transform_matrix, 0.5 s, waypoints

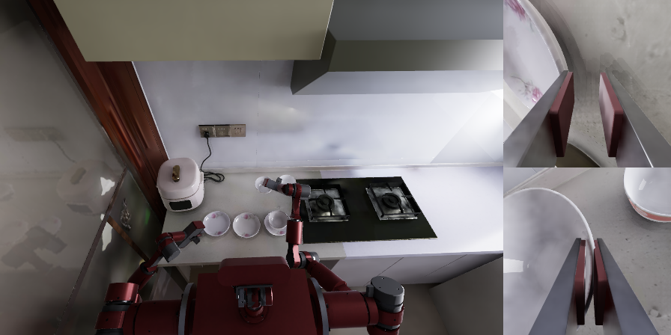R 669 -155 119, 63 12 -77, -24 -91 -34, 4. L 441 252 30, 45 -39 -80, -39 72 -58, 18. Camera -119 19 1201, 66 -4 -75, -5 -100 1
right matrix: 0.741 -0.241 0.627 0.669 -0.398 -0.909 0.122 -0.155 0.541 -0.340 -0.769 0.119; gripper: 0.004
left matrix: -0.803 -0.389 0.452 0.441 -0.571 0.720 -0.395 0.252 -0.172 -0.575 -0.800 0.030; gripper: 0.018

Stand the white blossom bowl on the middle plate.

right matrix: 0.793 -0.105 0.601 0.547 -0.283 -0.936 0.210 -0.084 0.540 -0.337 -0.771 0.110; gripper: 0.000
left matrix: -0.494 -0.762 0.419 0.432 -0.854 0.334 -0.400 0.263 0.165 -0.556 -0.815 0.083; gripper: 0.034
